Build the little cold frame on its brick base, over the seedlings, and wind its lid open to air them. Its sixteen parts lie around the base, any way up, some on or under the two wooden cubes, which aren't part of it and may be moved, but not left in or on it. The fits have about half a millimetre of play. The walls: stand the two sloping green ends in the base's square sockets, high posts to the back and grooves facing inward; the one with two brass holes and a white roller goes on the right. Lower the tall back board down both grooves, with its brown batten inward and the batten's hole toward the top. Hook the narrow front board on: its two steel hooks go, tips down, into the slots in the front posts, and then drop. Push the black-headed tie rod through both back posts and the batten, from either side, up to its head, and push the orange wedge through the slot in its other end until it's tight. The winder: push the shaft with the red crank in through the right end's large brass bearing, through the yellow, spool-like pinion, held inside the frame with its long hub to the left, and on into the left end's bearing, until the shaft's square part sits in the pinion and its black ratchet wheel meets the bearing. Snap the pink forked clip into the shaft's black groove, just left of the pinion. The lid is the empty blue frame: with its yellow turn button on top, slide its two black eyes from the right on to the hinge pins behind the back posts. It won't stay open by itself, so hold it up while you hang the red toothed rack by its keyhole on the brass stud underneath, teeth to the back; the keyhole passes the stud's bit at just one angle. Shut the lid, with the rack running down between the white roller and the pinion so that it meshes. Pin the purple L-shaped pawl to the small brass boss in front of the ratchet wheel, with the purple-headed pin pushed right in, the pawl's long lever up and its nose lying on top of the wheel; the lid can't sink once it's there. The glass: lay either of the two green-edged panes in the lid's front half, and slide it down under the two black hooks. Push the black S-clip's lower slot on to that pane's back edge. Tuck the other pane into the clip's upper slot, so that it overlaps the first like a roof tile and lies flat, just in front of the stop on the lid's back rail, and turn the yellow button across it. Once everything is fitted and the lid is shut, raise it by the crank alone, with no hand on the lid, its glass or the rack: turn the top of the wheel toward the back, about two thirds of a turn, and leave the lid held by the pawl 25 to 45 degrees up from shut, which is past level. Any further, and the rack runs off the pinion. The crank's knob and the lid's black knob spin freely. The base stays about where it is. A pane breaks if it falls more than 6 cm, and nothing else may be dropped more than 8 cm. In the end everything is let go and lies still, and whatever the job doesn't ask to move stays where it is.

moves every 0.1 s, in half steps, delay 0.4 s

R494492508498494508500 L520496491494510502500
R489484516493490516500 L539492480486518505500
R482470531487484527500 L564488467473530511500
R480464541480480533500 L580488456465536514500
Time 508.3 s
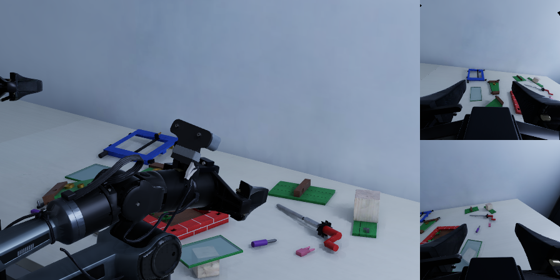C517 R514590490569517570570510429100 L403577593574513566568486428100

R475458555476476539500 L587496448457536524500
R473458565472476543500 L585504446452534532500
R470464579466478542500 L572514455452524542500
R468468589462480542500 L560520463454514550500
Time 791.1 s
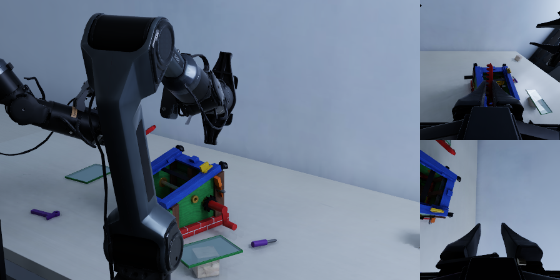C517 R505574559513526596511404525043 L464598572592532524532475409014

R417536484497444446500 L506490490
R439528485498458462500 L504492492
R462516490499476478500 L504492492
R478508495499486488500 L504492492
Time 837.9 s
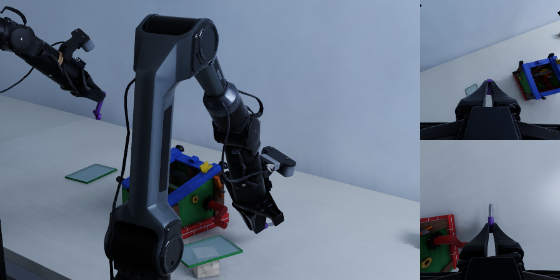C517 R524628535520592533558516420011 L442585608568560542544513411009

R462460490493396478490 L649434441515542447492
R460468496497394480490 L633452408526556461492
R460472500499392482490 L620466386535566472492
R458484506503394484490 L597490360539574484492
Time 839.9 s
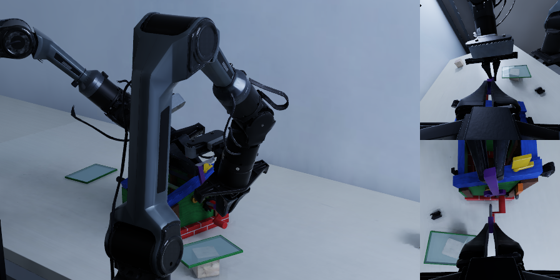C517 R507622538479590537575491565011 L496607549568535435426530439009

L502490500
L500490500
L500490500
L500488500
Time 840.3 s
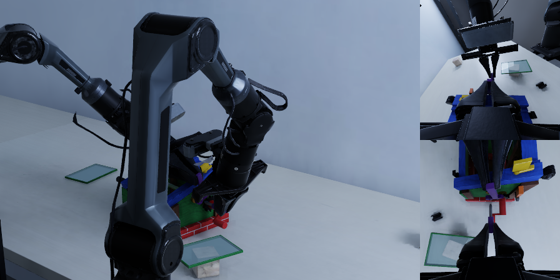C517 R506622539478590538575491565011 L496611550567535435426531441009

L500488498
L500490500
L500494500
hold
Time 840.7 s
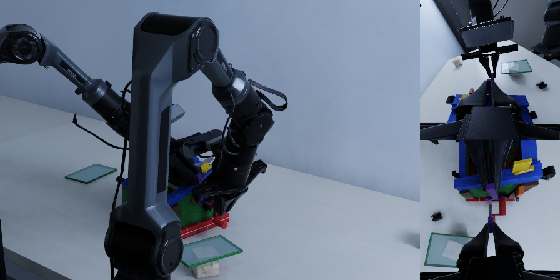C517 R506622539478590538575491565011 L496611550567535435426532441009

hold
hold
R498502502 L498502502
R496500506 L496506506
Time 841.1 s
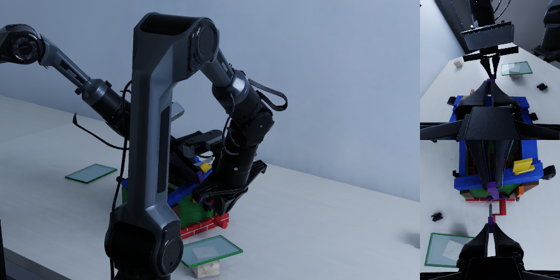C517 R506622539478590538575491565011 L497610550568533434426531440009

R494502508 L494508508
R493500512 L494508510
R493500512500500500490 L496508506
R495498514 L498506502
R499496512 L498506500
R503494512 L498506500
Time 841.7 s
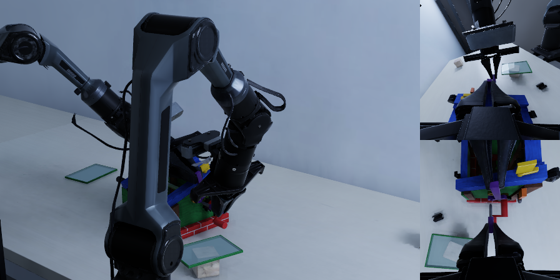C517 R505623539477590537574492567011 L496610551568532434427531440009

R508494510 L500506500
R508494508 L500504500
R508494508
R508494508
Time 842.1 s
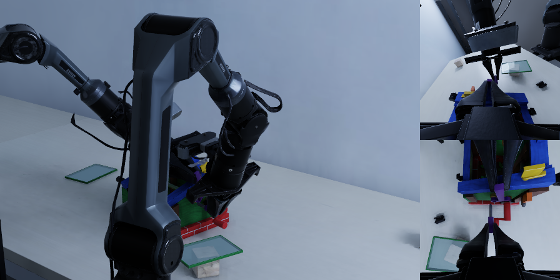C517 R503623540476590535574493567011 L495611551568532434427532440009

R506494508
R504496504
R504498502
hold
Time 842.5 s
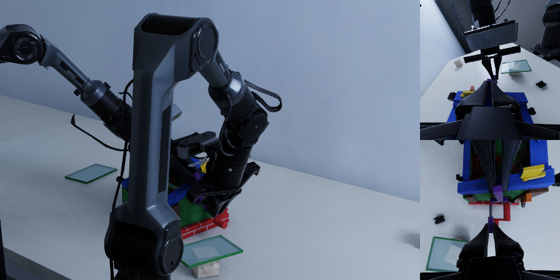C517 R503623540476590536574493567011 L495611551568533434427532440009

hold
hold
hold
R502502500
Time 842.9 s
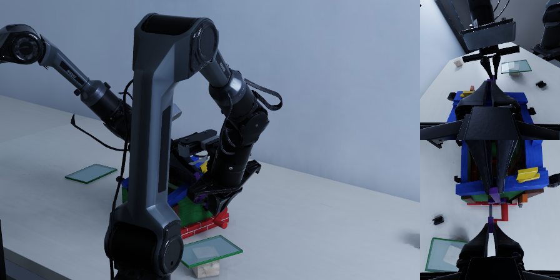C517 R503623541477590537574492566011 L495611551568533434427532440009

R502502502
R498502504
R496502506
R496500506
R494500506
R494500506
R492502506
R492502508
R494502508
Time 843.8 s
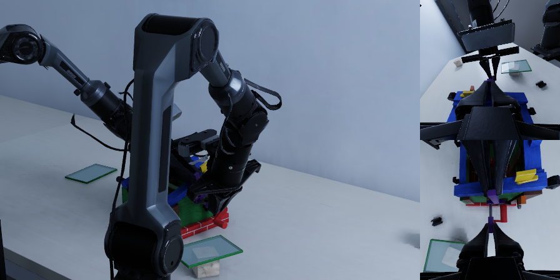C517 R503623542477590537574492566011 L495611551568533434427532440009

R496502504
hold
hold
hold
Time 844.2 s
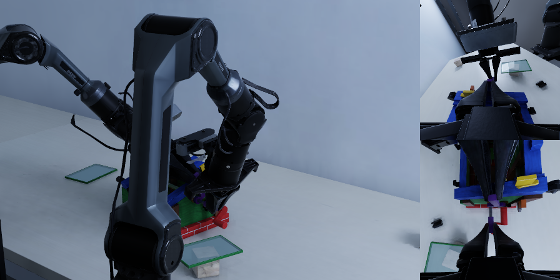C517 R502623543477590537574492566011 L495611551568533434427531440009

R498500502
R496500504
R494502506
R494502508
R494502508
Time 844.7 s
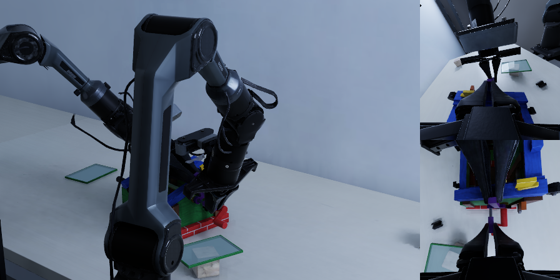C517 R502623543477590537574492566011 L495611551568533434427531440009

R494502508
R496502504
hold
hold
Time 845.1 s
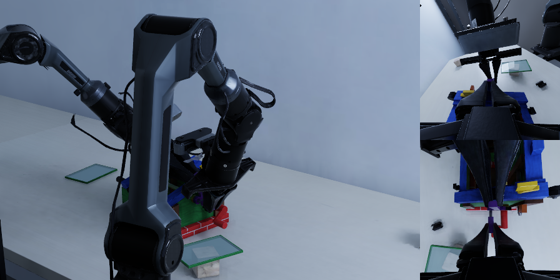C517 R501623544477590537574492566011 L495611551568533434427531440009

hold
L500500500500498500514
L500500500500498500514
L498498504502498500510
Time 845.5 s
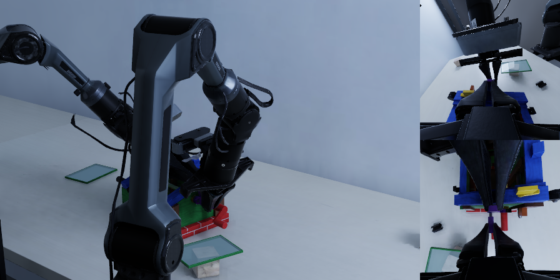C517 R500623545477590537574492566011 L495611551568533434427531440009

L494498508
L483494515
L475490523
R500500502 L464484532
R498500504 L458482534502504500500
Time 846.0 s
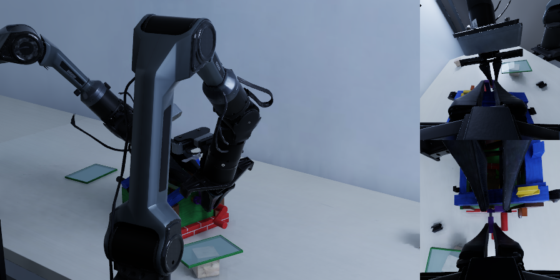C517 R500623545477590537574492566011 L495611551568532434427531439022

R494500506 L461484526
R492498508 L469486519
R492498508500500502490 L480492507
R492498510 L488494501
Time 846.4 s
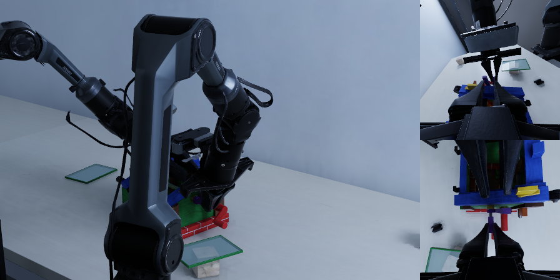C517 R500623545477590537574492566011 L492610555569533435428531438022

R492496508 L492498500
R490496508 L492498498
R494496506 L492498498
R494496506 L492498498
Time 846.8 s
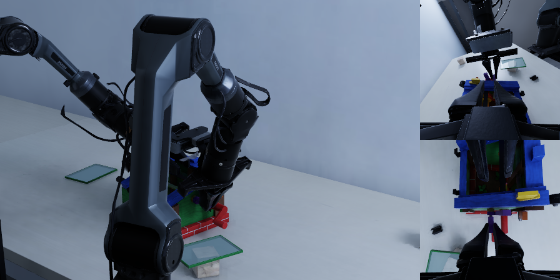C517 R499623546477590537574492566011 L488608559568533435427532440022

R494496506 L494498500
R494496506
R494496506
R494496506
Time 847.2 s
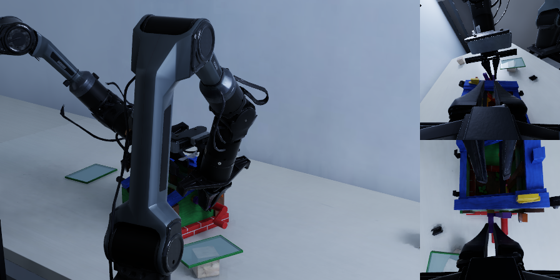C517 R499623546477590536574492566011 L488608558568533434427531440022

R494496506
R494496506
R496498500500500504490
R496498496498498504490
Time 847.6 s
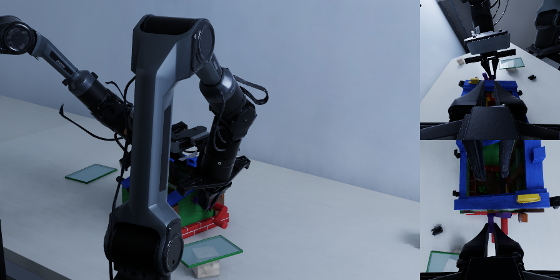C517 R499623546477590536574493566011 L487608559568533434426531440022

R496498496
R496498496
R496498498
R496498498
R498498498
R498498498
R498498498
R496498498
R496498498
R496498498
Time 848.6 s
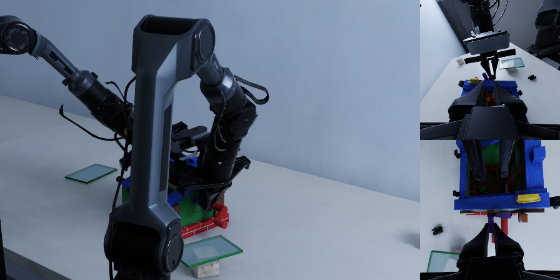C517 R499623546476590536574493566011 L487608559568533434426531440022

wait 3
R496498502
R494498504
R494498506
R492498508502500500491
R492498508
R494498508
R494498508
R494498508
R494498508
R494498508
R494498508
R494498506
R496498506
R498498504
R498500502
R500500500500500500490
R502496498500502500514
R502494496500502500512
R506482492500502500509
R515470487
R519456477498510498500
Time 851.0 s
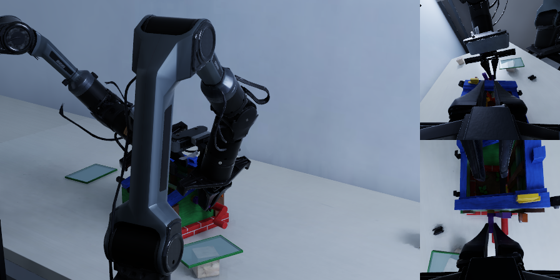C517 R498623546476590535574494566011 L487608559568533434426531440022

R524450465494516498500
R518460449486534497500
R513470439480550497500
R504488426474574497540
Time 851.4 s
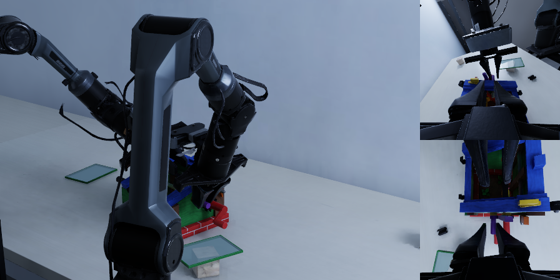C517 R497620546474590535574496567021 L487608559568533434426531440022

R496504416470590497540
R498514414474602495540
R506516416480608491540
R516516425491610488532
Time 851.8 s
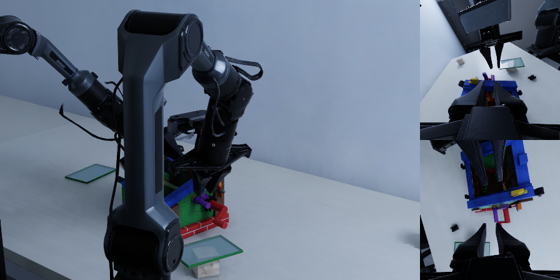C517 R498614541479591534583499556021 L487608559568533434426531440022

R521516433499612486515
R525516441509610484500
R525518447515610485500
R524518457521598485500
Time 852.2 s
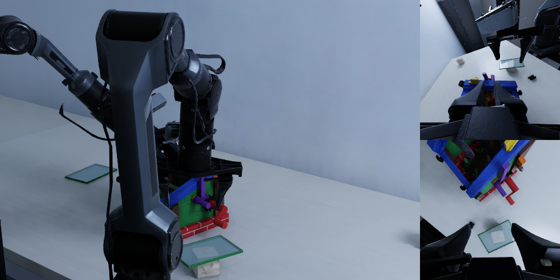C517 R494615525497597524600504499091 L487608559568533434426531440022

R524516467523586487500
R521512479521564489500
R519508489516544491500
R516502497512524495500
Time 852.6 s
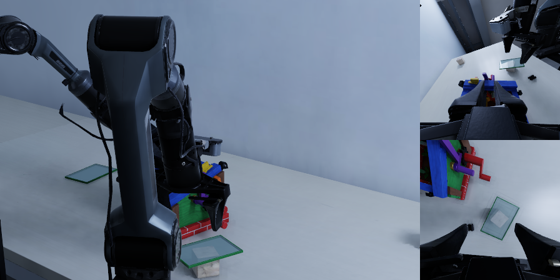C517 R494618515515597519586497448099 L487608559568533434426531440022

R514500501508510496500
R512498501506502496500
R512498501504498496500
R512498501
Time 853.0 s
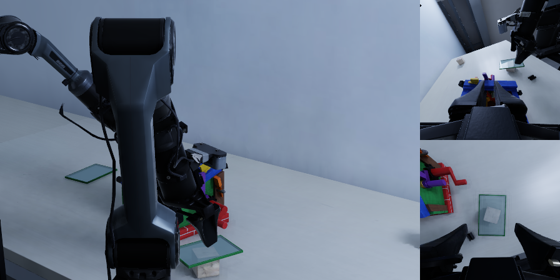C517 R496620510529594518555499417099 L487608559568533434426531440022

R512500501
R508500500
R506500500
R504498500
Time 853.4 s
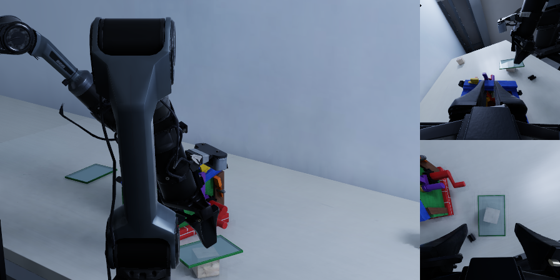C517 R496620509530594518553500415099 L487608559568533434426531440022

hold
hold
hold
hold
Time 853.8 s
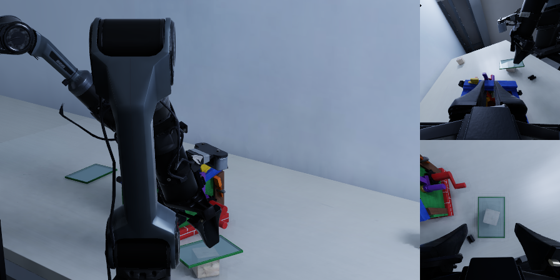C517 R497620510531593520555500416099 L487608559568533434426531440022

R504510500500502500495
R508518502500502500495
R512532505
R514546507
R512546507
R510540506
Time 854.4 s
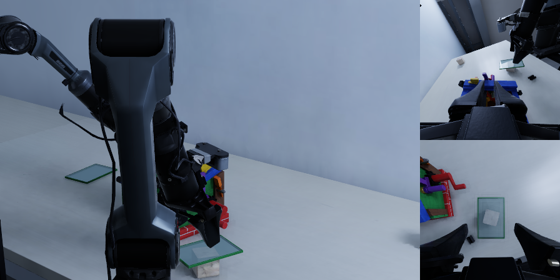C517 R497621510531593521554501416096 L487608559568533434426531440022

R506530504
R504524502
R502516500
R500510498
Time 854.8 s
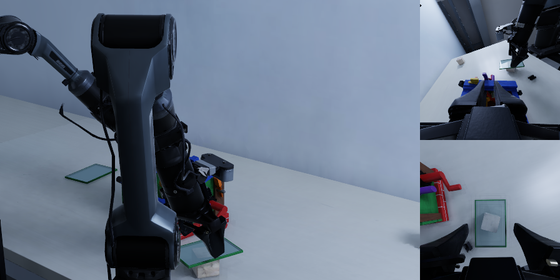C517 R500626511531593521554501416095 L487608559568533434426531440022

R500508498
R500508496
R500508496
R498508496
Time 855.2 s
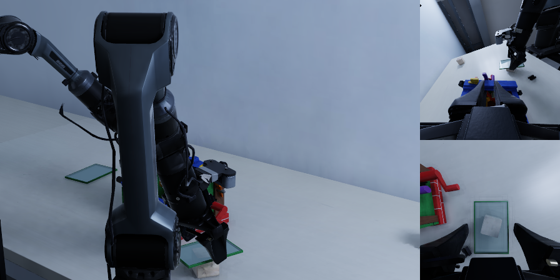C517 R500629512531593522554502416095 L487608559568533434426531440022

R498506498
hold
hold
hold
R500500500500500502460
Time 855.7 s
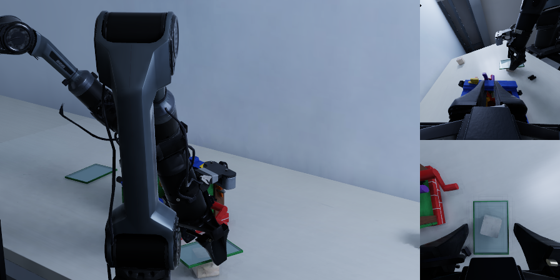C517 R500630511531593521553501415095 L487608559568533434426531440022

R500500500500500502460
R500498500500500500460
R500498500500502500460
R500500500500502500460
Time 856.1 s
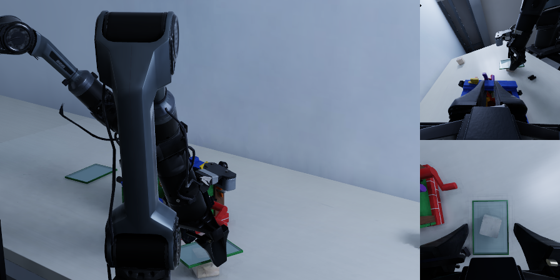C517 R500630511531593520553500415088 L487608559568533434426531440022

R500498500500502500460
R500492500 L508490510498492498500
R500484500 L515482523498484494500
R500468504500498500490 L526460549498468490500
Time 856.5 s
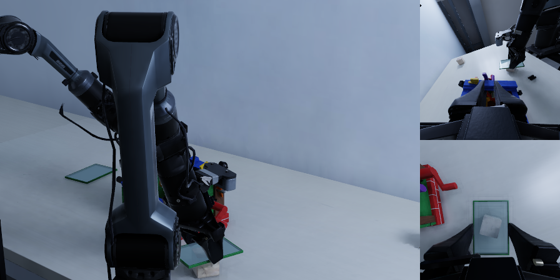C517 R500630511531593520553501415072 L487608559568533434426531440022

R500452506 L535446574499454486500
R495432518506484496490 L537428604497438484500
R489420527510474496490 L534418624495428482500
R480412547512454493490 L519416639491420484500
R471406563515436489490 L505418646487418487500
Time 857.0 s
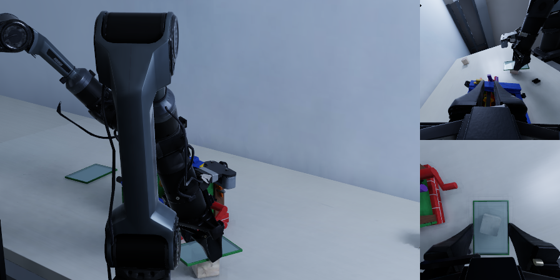C517 R500628511530593519553500415072 L489604562574530440433532433022

R460412580515416483490 L481428651480416491500
R454416592515404479490 L463436650476416495500
R447432600511398475490 L437452645468416498500
R445442607509396472490 L419464636462416502500
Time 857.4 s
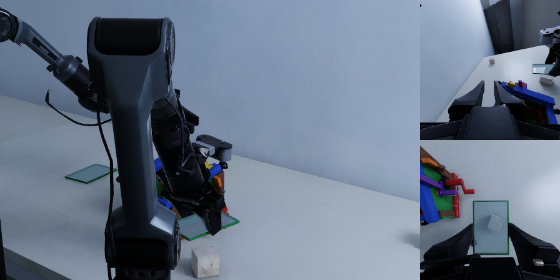C517 R498617516528592528566502425072 L493590580594520471466535413022

R441466611503396470490 L395484611459424510500
R439486611502396468490 L378500590461432518500
R437506609500398468490 L363520552468448533500
R437520607500400468490 L357534523474460543500
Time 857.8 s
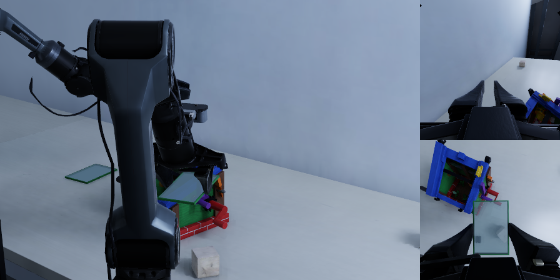C517 R492606530519588544594496467072 L486580603598515514511523403022

R445530595499414472490 L354546489481478553500
R454536586501426476490 L353554467487490559500
R469530565503450484490 L360556445481500555500
R480522549504466490490 L367558430476504551500
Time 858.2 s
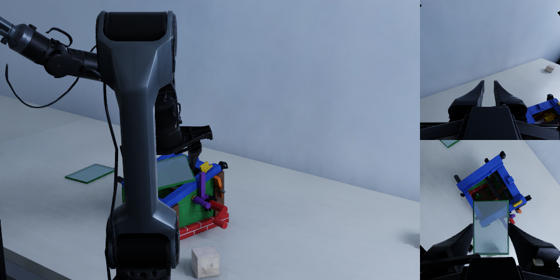C517 R482606547506588548595480525072 L465578616584530544544508411022

R490510532506484494490 L394552419466506534500
R497500524508492498490 L414544418463502522500
R497492520508498500490 L443532433465500512500
R497488518508498500490 L465522446470498505500
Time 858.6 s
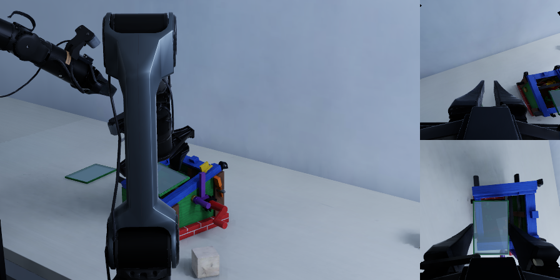C517 R475614558498590544575472560072 L441584611568556547548514413022

R497488516508500500490 L484514467480500501500
R497486516508500500490 L493508482490500502500
R497486516508500500490 L498506490
R497486514508498500490 L498504494
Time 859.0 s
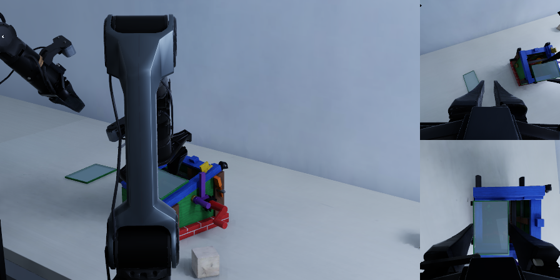C517 R475617559497590544572471564072 L428589600561570536546506411022

R497488512506500500490 L498504496
R500490508 L498504496
R500492504 L498504496
R500496502
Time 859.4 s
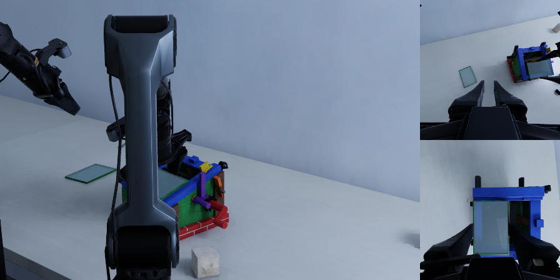C517 R475617560497589545572471563072 L426591597561572532547498412022

hold
hold
hold
R498500502
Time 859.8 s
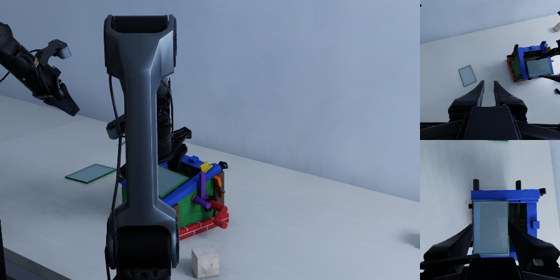C517 R475616561497589546572470563072 L426591596561573531547498412022

R496502504
R496502504
R498502504
R500504500
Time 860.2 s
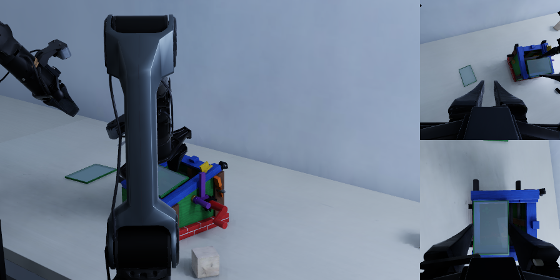C517 R475616561497589546572470563072 L426591596560573531547499412022

R500506500
R500506498
R500506498
R500506498
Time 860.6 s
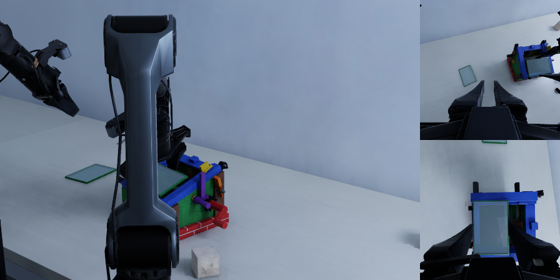C517 R474615562496588547572469562072 L426591596560573531547499412022

R500506498
R500504500
hold
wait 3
R502502498
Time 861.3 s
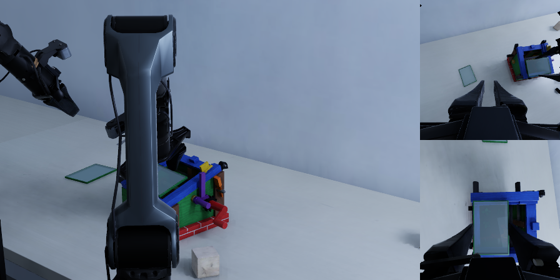C517 R474616562497588547572470562072 L426591596560573531547499412022

R504502498500498498490
R504506498
R504508498
R504512496
R504514496
R504512494
R504510494
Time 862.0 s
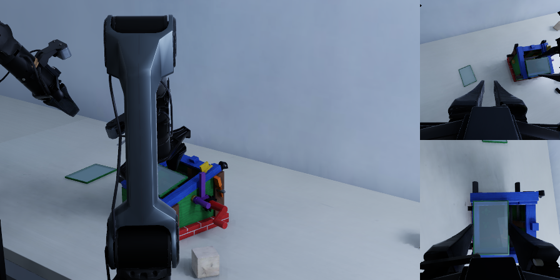C517 R474616562497588547572469562072 L426591596560573531547499412022

R504510492
R504510492
R504510492
R504510492
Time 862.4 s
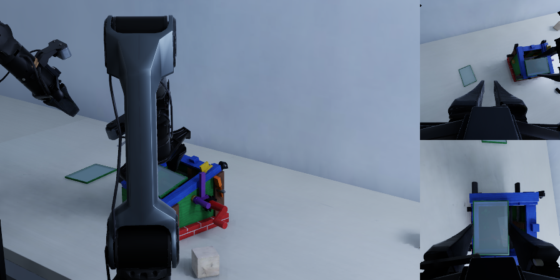C517 R474616563497588548572469562072 L426591596560573531547499412022

R504510492
R504510492
R502504494498500504490
R500500496502500506490
R502502494
R502502492
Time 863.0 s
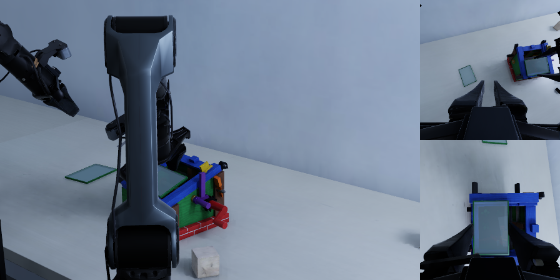C517 R474616563497587548571468563072 L426591596560574531547499412022

R502502492
R504500490
R504500490
R504500490
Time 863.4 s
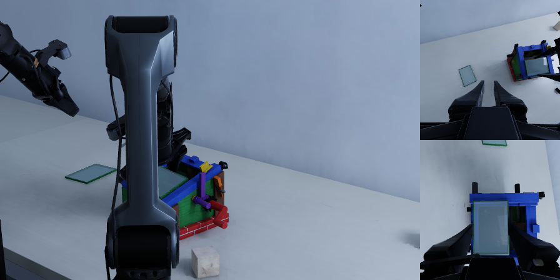C517 R474617563495587549571469563072 L426591596560574531547499412022

R502500492
R502500492
R502500492
R502500494
